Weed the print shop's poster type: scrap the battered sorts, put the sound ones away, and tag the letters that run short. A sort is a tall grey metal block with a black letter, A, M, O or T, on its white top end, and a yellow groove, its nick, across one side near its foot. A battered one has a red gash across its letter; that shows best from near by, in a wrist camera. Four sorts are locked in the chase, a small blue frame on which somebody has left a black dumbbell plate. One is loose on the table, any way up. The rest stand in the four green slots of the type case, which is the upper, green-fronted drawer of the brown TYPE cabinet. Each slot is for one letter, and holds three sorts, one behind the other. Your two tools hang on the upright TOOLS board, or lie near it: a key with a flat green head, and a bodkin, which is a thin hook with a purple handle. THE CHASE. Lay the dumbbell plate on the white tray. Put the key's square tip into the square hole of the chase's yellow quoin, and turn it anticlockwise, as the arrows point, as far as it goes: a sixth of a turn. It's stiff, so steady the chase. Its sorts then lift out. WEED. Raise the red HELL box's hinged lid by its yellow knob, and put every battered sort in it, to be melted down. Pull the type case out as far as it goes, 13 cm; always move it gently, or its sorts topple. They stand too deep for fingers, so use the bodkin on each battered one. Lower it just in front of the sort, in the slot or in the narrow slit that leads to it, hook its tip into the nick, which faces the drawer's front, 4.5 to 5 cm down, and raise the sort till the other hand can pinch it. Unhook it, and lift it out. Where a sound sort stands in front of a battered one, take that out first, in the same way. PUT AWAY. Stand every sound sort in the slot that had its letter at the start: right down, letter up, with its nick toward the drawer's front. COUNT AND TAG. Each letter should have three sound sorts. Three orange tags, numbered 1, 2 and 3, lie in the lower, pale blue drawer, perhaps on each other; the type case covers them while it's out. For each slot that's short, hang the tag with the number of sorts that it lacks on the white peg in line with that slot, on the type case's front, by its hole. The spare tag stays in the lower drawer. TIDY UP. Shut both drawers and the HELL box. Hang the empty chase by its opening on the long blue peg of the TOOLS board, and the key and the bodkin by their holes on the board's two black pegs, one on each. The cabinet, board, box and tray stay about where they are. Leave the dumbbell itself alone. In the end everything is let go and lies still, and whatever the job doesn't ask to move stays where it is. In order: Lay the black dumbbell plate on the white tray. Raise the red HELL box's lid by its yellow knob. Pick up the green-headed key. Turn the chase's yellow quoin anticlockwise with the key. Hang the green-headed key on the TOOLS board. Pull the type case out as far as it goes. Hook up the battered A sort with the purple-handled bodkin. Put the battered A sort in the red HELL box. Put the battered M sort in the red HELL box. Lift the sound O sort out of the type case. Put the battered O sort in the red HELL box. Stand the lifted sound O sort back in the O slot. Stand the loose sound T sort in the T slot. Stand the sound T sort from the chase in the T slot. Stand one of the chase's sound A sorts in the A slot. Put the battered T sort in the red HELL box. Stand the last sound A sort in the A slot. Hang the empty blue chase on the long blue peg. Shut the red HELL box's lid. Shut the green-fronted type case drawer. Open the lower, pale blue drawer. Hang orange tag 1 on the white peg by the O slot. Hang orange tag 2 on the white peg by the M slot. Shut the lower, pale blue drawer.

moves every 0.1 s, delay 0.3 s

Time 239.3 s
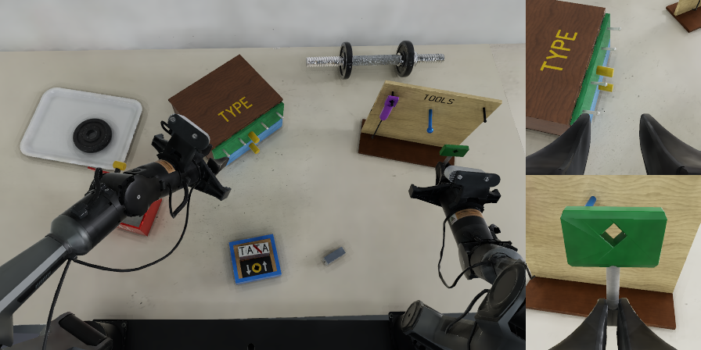C568 R604685335508542590600500491007 L486668331546568557577500437036

R521498505501506499493
R519498504501505499493
R516498503501504499493
R511499501
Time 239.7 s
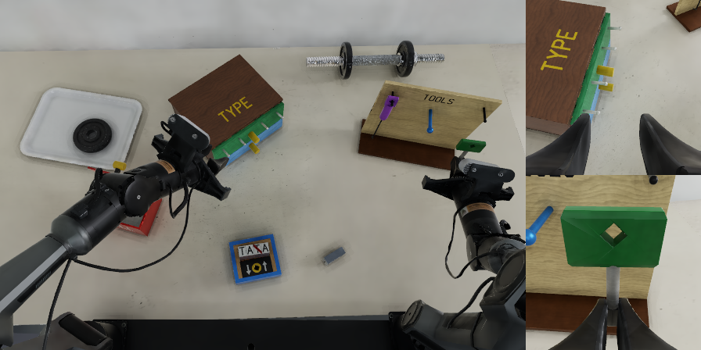C568 R610685337514541590599500485007 L486668331546568557577500437036

R507499503
R505499506
R505499508
R504500508
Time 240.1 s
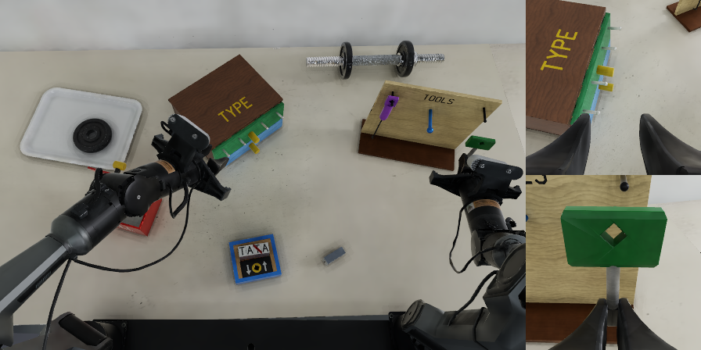C568 R613685338516541590598500483007 L486668331546568557577500437036

R502500507
R501500504
hold
hold
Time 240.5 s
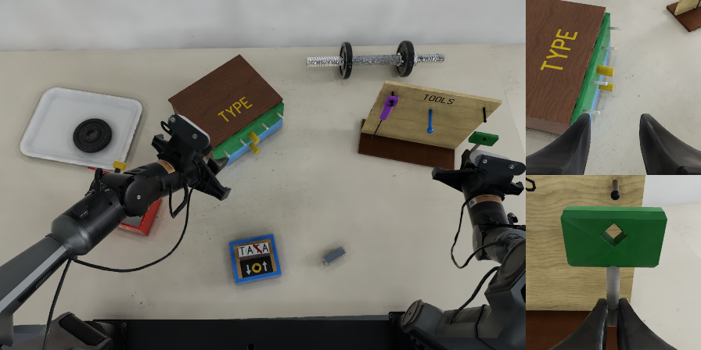C568 R614684341517541590598500482007 L486668331546568557577500437036

hold
R501499506
R502497509501500499493
R502497508
R502498508
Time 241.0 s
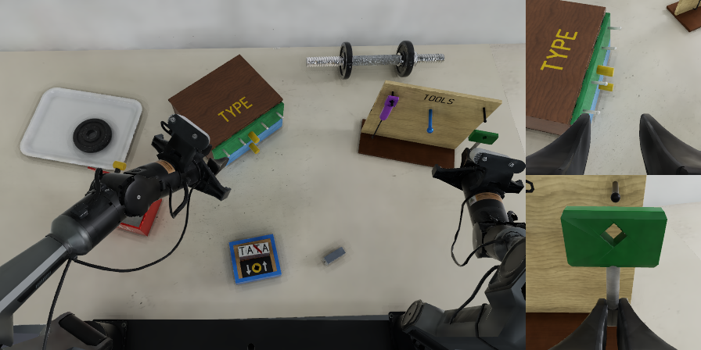C568 R614684342517541590598499482007 L486668331546568557577500437036

R502498508
R503499508
R502499505
R502500506
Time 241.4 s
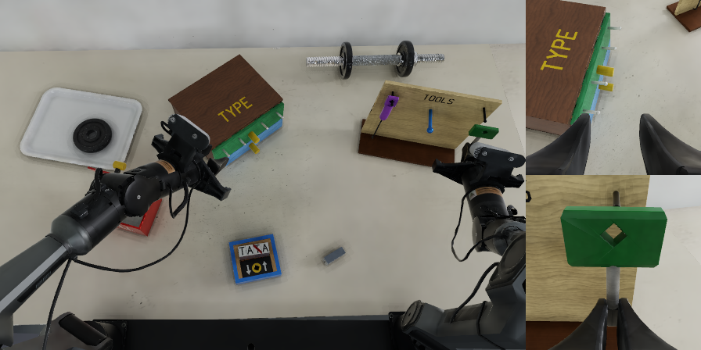C568 R615684345517540590598499482007 L486668331546568557577500437036

R502501507
R501501506
R501500503
hold
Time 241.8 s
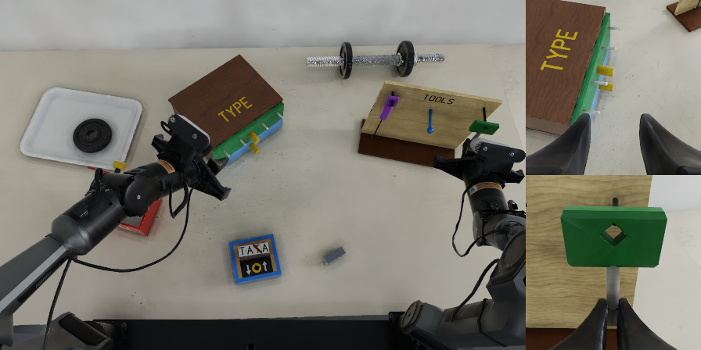C568 R616684347517540590598499482007 L486668331546568557577500437036

hold
hold
R501500503
R501500505
